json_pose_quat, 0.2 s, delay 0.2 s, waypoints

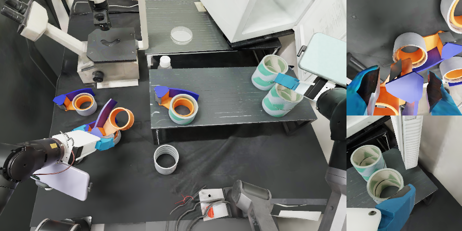R 239 -430 303, 59 -50 -63, -64 -77 0, 113. L 258 158 122, 45 -22 -87, 47 88 2, 57. Camera -3 5 714, 45 -14 -88, -18 -98 7
{"right": {"position": [0.239, -0.430, 0.303], "rotation": [0.148, 0.850, -0.307, 0.402], "gripper": 0.113}, "left": {"position": [0.258, 0.158, 0.122], "rotation": [0.252, 0.236, 0.937, -0.053], "gripper": 0.057}}

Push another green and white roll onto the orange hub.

{"right": {"position": [0.241, -0.432, 0.299], "rotation": [0.146, 0.849, -0.307, 0.405], "gripper": 0.114}, "left": {"position": [0.259, 0.159, 0.122], "rotation": [0.249, 0.235, 0.938, -0.056], "gripper": 0.024}}
